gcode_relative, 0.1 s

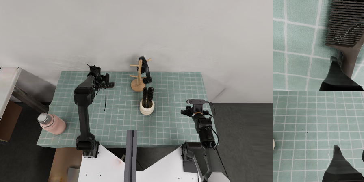R 222 -298 244, 68 -5 -73, -1 -100 6, 33. L 471 336 23, 4 14 -99, -100 -8 -5, 42. Camera -131 20 1099, 47 1 -88, 3 -100 1

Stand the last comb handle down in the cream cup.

T1 G91 G1 X0.0 Y0.0 Z0.0 A0.0 B0.0 C0.0 S34.0
T2 G91 G1 X-0.1 Y-0.4 Z-0.7 A0.0 B0.0 C0.0 S36.7
